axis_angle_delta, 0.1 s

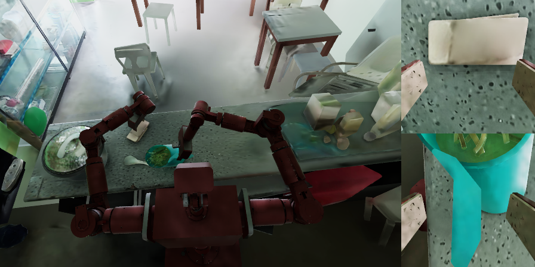R 345 88 157, -2 37 -93, 100 3 -1, 66. L 567 332 116, 13 27 -95, 89 -45 -1, 70. Camera -178 -21 1124, 55 -1 -84, -5 -100 -2

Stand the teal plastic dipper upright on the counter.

right position: 0.1 -1.5 4.7; rotation: 0.74 -0.28 0.60 0.5; gripper: 6.6
left position: 0.0 0.0 0.0; gripper: 7.0
